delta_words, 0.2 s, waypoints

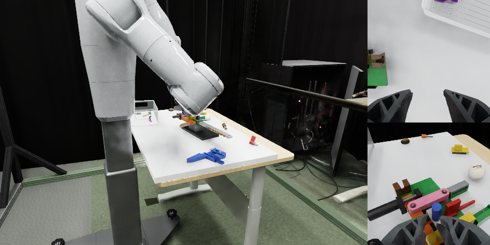R 27 334 1116, -2 54 84, 100 0 3, 17. L -59 257 1281, 5 100 2, -51 1 86, 34. Camera 422, 0 32 95, 100 0 0

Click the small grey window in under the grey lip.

R right 1 up 18 near 9 tipnear 9 ccw 2 tipright 3 open 24 L left 49 down 18 away 24 ccw 6 tipleft 1 close 10
